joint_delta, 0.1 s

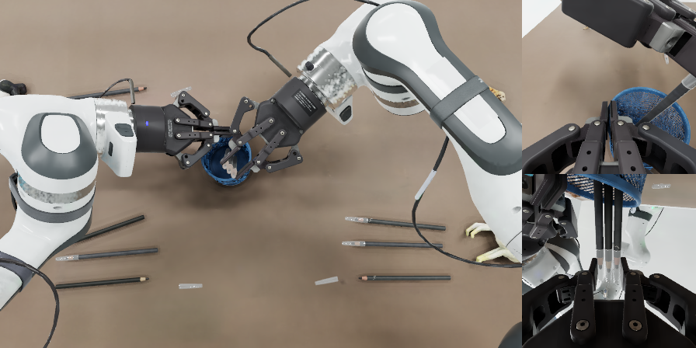R joints 0 59 31 -62 48 84 51, 538 48 170, -65 73 -18, -69 -68 -24, 29. L joints -10 24 -11 -110 -78 125 126, 606 67 103, 6 -88 -47, -100 -7 0, 6. Camera 437 13 883, 12 -1 -99, -1 -100 1

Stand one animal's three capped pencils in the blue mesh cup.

R499496497494500505506521 L500500500500500500500494
